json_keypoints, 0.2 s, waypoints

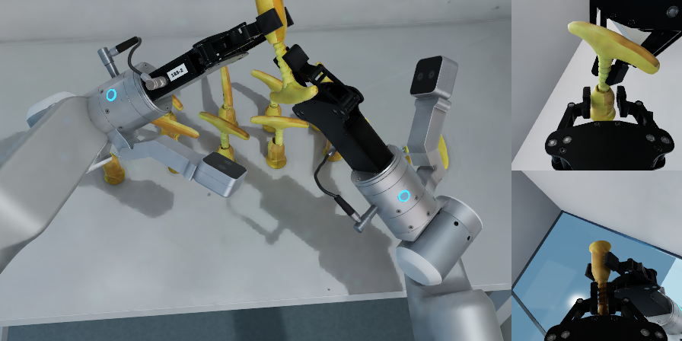R 561 -40 392, 42 63 66, 52 43 -74, 10. L 586 -19 415, 13 -83 54, 69 -32 -65, 29. Camera 149 1 870, 52 -1 -85, -1 -100 1
{"right": {"points": [511.0, -115.4, 313.0, 553.5, -46.6, 403.0, 568.9, -33.8, 380.9]}, "left": {"points": [570.7, 80.6, 350.7, 602.8, -27.1, 399.5, 569.0, -11.6, 431.3]}}

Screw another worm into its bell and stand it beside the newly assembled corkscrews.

{"right": {"points": [518.1, -108.9, 307.0, 559.1, -43.5, 399.4, 567.9, -32.3, 385.4]}, "left": {"points": [570.6, 80.4, 350.1, 592.4, -22.8, 408.2, 578.6, -16.5, 421.2]}}
